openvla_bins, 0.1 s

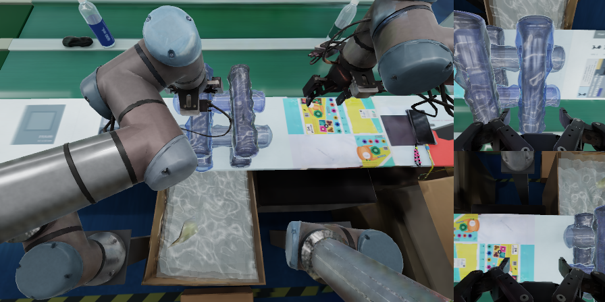R 283 -143 586, -2 36 93, -100 3 -3, 87. L -89 -172 584, -4 -3 100, -100 2 -3, 88. Camera 743, 3 -36 -93

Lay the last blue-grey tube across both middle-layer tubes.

128 128 128 128 128 128 255 128 128 128 128 128 128 255
